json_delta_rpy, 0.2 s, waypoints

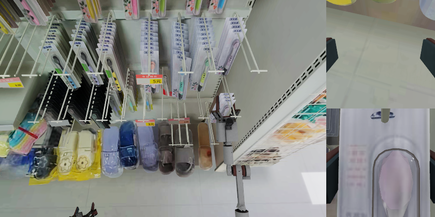R 837 -391 644, 86 -18 47, -20 -98 -1, 55. L 637 401 136, 74 1 -68, 1 -100 -1, 78. Base. Camera 458 -24 1362, 48 -11 -87, -26 -97 -2

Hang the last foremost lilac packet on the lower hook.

{"right": {"position": {"x": 33.1, "y": -5.2, "z": -0.2}, "rotation": {"roll": 0.1, "pitch": 0.0, "yaw": 0.1}, "grip": 0.19}, "left": {"position": {"x": 0.2, "y": 0.2, "z": 0.2}}}
